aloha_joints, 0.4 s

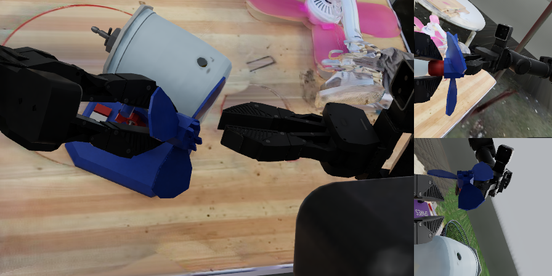R joints -5 -64 29 -127 -72 3 37, 343 -12 274, 12 99 5, 94 -10 -34, 24. L joints 50 95 51 -130 34 -15 -44, 328 86 321, 12 -86 -50, -68 30 -67, 24. Camera 4 201 850, 48 -26 -84, -16 -96 21
[0.868, 1.665, 0.898, -2.272, 0.588, -0.257, -0.760, 0.22, -0.080, -1.120, 0.512, -2.220, -1.261, 0.051, 0.644, 0.22]

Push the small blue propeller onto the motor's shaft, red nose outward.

[0.807, 1.775, 0.965, -2.076, 0.653, -0.249, -0.899, 0.11, 0.108, -1.213, 0.463, -2.378, -0.871, -0.051, 0.061, 0.37]
